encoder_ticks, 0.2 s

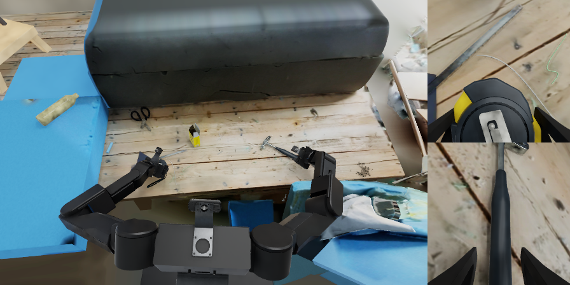R joints -49 42 34 -37 15 57 -13, 572 -443 55, 55 37 -75, 81 -45 37, 44. L joints 36 -54 -59 101 61 18 -45, 457 264 79, 53 -22 -82, -38 -92 0, 75. Camera -168 -41 1265, 55 3 -83, 5 -100 0
1488,2531,2436,1626,2217,2697,1901,44,2454,1438,1379,3199,2743,2256,1530,75

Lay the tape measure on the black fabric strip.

1488,2531,2436,1626,2217,2697,1901,44,2436,1397,1393,3190,2768,2220,1561,35
